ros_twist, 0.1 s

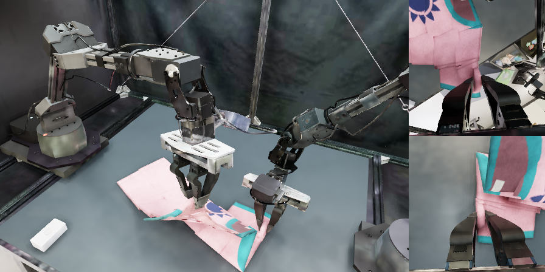R -17 -175 24, -46 4 -89, 13 99 -2, 11. L -168 -68 214, -15 -21 -97, -41 -87 25, 11. Camera -472 -222 588, 74 34 -57, 43 -90 2

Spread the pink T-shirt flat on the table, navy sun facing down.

right_twist: {linear: {x: 0.016, y: -0.001, z: 0.002}, angular: {x: 0.04, y: 0.03, z: 0.06}}
right_gripper: {position: 0.000}
left_twist: {linear: {x: 0.000, y: 0.000, z: 0.000}, angular: {x: 0.00, y: 0.00, z: 0.00}}
left_gripper: {position: 0.000}
